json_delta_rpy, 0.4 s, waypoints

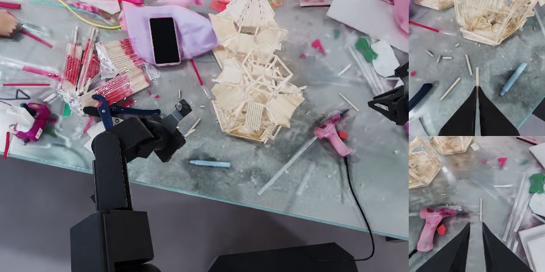R 506 -162 82, 56 35 -75, 54 -84 1, 22. L 458 366 46, 32 -52 -79, -84 -55 3, 3. Camera 152 368 699, 42 -9 -90, -10 -99 5

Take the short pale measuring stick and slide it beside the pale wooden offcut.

{"right": {"position": {"x": -64.0, "y": 93.6, "z": 36.6}, "rotation": {"roll": -1.0, "pitch": -2.5, "yaw": 19.5}, "grip": 0.35}, "left": {"position": {"x": -39.1, "y": -37.6, "z": 67.4}, "rotation": {"roll": 8.5, "pitch": -13.1, "yaw": -11.7}, "grip": 0.00}}
